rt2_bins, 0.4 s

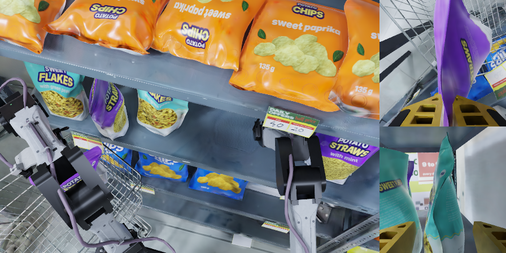R 504 115 178, 20 94 29, 98 -20 -3, 51. L 166 442 121, -9 -13 -99, 74 66 -16, 4. Camera -92 34 1059, 43 12 -89, 27 -96 0

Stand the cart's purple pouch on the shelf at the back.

0 73 115 111 108 145 102 114 123 78 165 128 121 92 255
